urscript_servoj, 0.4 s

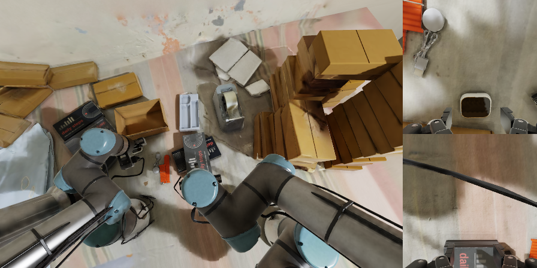R joints 138 -104 139 -132 -95 34, 156 29 93, 15 4 -99, -24 97 0, 56. L joints 55 -122 160 -136 -77 -59, 287 340 37, 23 11 -97, -43 90 -1, 68. Camera 81 2 761, 37 5 -93, 7 -100 -3
servoj([2.4022, -1.8114, 2.4241, -2.3101, -1.6616, 0.5866]) # right
rq_move(92) # right
servoj([0.9670, -2.1322, 2.7951, -2.3695, -1.3487, -1.0316]) # left
rq_move(57) # left

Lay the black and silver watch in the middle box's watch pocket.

rq_move(91) # right
servoj([0.9827, -2.0411, 2.8195, -2.4874, -1.3504, -1.0222]) # left
